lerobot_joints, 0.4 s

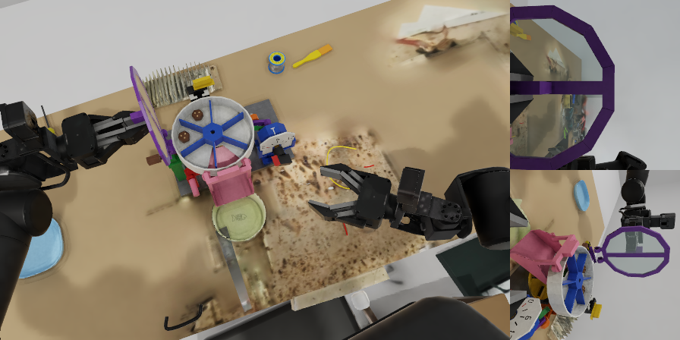R joints 79 -101 -17 -130 -43 -34 -23, 308 -150 207, 67 70 -25, 72 -69 1, 63. L joints -57 41 -68 -61 67 -18 -73, 521 112 278, -3 -100 0, -100 3 -1, 12. Camera 167 39 822, 33 -14 -93, -38 -92 0
{"right_j1.pos": 79.1, "right_j2.pos": -100.7, "right_j3.pos": -17.0, "right_j4.pos": -129.5, "right_j5.pos": -43.2, "right_j6.pos": -34.0, "right_j7.pos": -23.2, "right_grip.pos": 59, "left_j1.pos": -56.7, "left_j2.pos": 40.9, "left_j3.pos": -68.4, "left_j4.pos": -61.0, "left_j5.pos": 67.1, "left_j6.pos": -17.5, "left_j7.pos": -73.4, "left_grip.pos": 11}

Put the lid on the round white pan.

{"right_j1.pos": 79.1, "right_j2.pos": -100.7, "right_j3.pos": -17.0, "right_j4.pos": -129.5, "right_j5.pos": -43.2, "right_j6.pos": -34.0, "right_j7.pos": -23.2, "right_grip.pos": 60, "left_j1.pos": -55.8, "left_j2.pos": 39.5, "left_j3.pos": -68.5, "left_j4.pos": -58.5, "left_j5.pos": 66.9, "left_j6.pos": -19.0, "left_j7.pos": -74.4, "left_grip.pos": 0}
